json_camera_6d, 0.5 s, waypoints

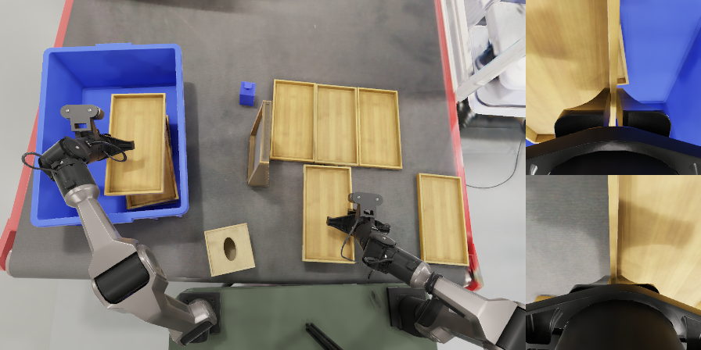R 253 109 897, -1 -20 98, -100 -6 -2, 5. L -394 -83 807, -9 -23 97, -100 4 -9, 5. Camera 952, 8 -25 -96
{"right": {"position": [0.253, 0.109, 0.897], "rotation": [-0.058, 0.978, 0.201, -0.998, -0.055, -0.018], "gripper": 0.005}, "left": {"position": [-0.394, -0.083, 0.807], "rotation": [0.021, 0.971, 0.237, -0.995, 0.042, -0.085], "gripper": 0.005}}

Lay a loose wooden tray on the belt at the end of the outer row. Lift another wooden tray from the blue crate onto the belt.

{"right": {"position": [0.291, 0.066, 0.880], "rotation": [-0.070, 0.969, 0.235, -0.997, -0.059, -0.052], "gripper": 0.000}, "left": {"position": [-0.363, -0.100, 0.726], "rotation": [0.033, 0.943, 0.331, -0.994, 0.066, -0.090], "gripper": 0.000}}
